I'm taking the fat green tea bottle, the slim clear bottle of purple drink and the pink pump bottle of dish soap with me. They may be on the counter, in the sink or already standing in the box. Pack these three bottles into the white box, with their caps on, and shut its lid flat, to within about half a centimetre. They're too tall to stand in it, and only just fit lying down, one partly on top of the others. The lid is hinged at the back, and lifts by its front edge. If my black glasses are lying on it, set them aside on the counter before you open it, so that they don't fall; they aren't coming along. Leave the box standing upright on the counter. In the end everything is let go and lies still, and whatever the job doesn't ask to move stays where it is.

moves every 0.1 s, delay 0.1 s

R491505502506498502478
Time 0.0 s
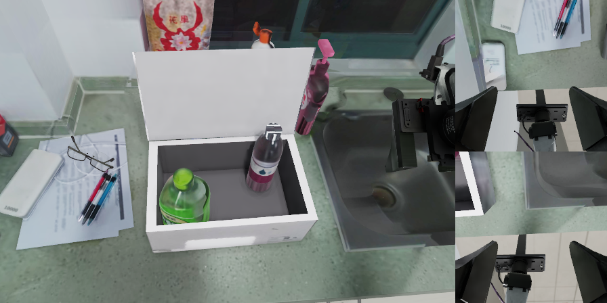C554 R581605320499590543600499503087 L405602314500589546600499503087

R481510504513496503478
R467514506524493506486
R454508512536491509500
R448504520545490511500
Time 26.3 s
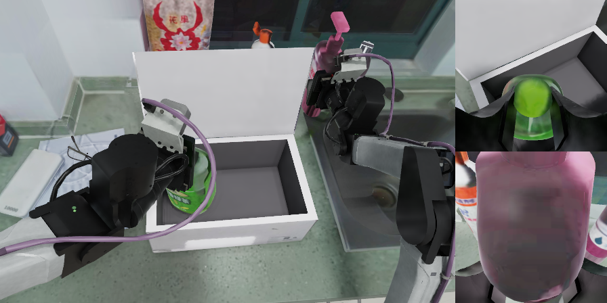C554 R564628404482497598598494518051 L487616336542524588591496458036

R517375432523502475490 L522325490544544492490
R520393426517503471490 L516331486542542497490
R515401424514503466490 L511338480537535498490
R508405423513503463490 L510351475532530498490
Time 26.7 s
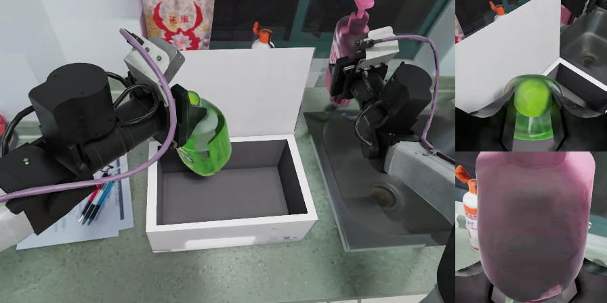C554 R569606387482494598595472516051 L491589340569510572572503431036

R493417430510501460490 L499369471527524499490
R482431438506500459490 L487381469523519500490
R468453452501500460490 L464409471522513502490
R462467463498501462490 L448431474521509504490
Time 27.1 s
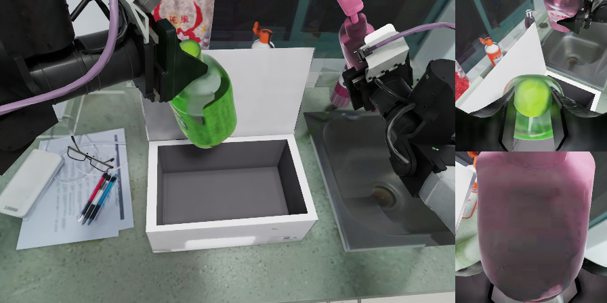C554 R564597366479510597575439523051 L489565337581512557557509418036

R463482469493501461490 L438454475520507506490
R468487471491501461490 L435460471520507507490
R472490471490501459490 L438456463523510505490
R472497473489500458490 L444455459524513505490
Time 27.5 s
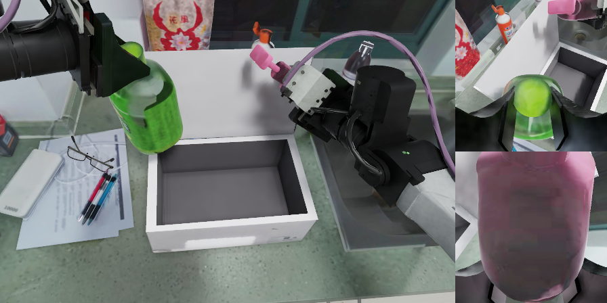C554 R546611356481544588543424548051 L464574340576528559560507420036

R467502472488498458490 L450459458523515504490
R463503472488497459490 L455466462521516505490
R456495480493498468490 L467468466519516504490
R451489487497500477490 L478468468519516503490
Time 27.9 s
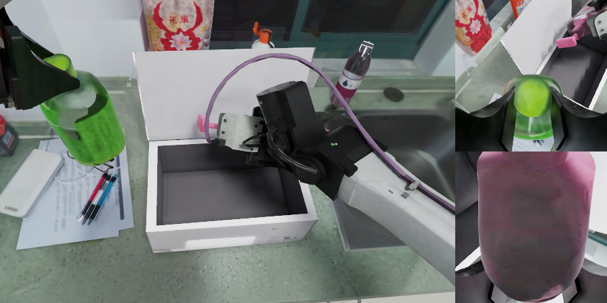C554 R528626346496571570502430571051 L442579335573533560561508421036

R461484495501503488490 L495472475514515501490
R471481498503505495490 L505478482510512500490
R491473501506507499490 L508485487505509499490
R502465504509507501490 L505493491501506499490
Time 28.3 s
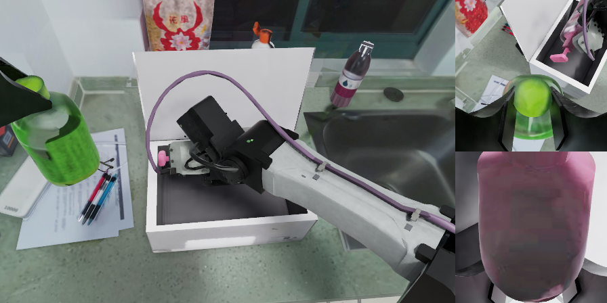C554 R513633343502578563489438578051 L437584331573539556559504420036

R508460507511507502490 L502500493498503500490
R507459507512506502490 L499506494496501501490
R506459508512506503490 L501497496
R505459508512506503490 L504487497505504498490
